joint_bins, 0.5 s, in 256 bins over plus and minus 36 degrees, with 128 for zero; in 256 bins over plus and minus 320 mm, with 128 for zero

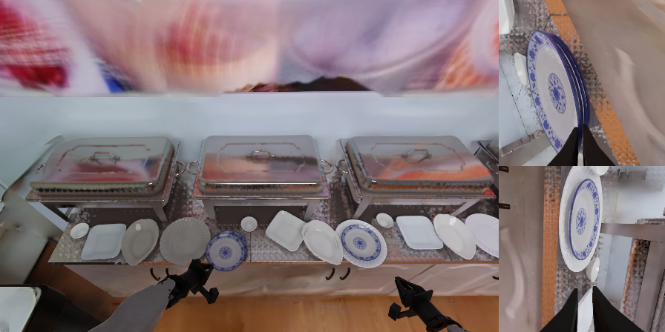R joints 10 -56 43 73 35 0 -31, 417 -454 90, 89 20 -40, 39 9 91, 12. L joints 5 41 -49 -74 -59 -9 0, 479 201 50, 59 -50 -64, -49 41 -77, 4. Torso joints -30. Base. Camera 159 62 980, 66 -1 -75, 0 -100 0

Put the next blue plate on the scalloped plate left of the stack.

128 128 128 128 128 128 128 35 122 142 132 106 135 132 153 3 128 128 128 128
